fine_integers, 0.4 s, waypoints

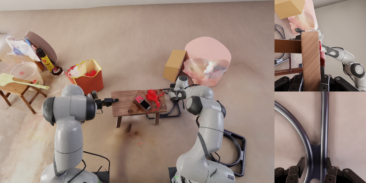R 685 -407 20, -2 -2 -100, 4 -100 1, 46. L 530 125 338, 17 -99 -1, -23 -5 97, 29. Camera -93 6 1365, 56 -3 -83, -6 -100 0
68514,-40717,1971,31257,563,-249,4648,52953,12549,33759,15909,-493,3163,2863

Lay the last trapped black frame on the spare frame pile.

68597,-40430,1859,31305,604,-217,635,52668,12044,33755,15922,-482,3008,3
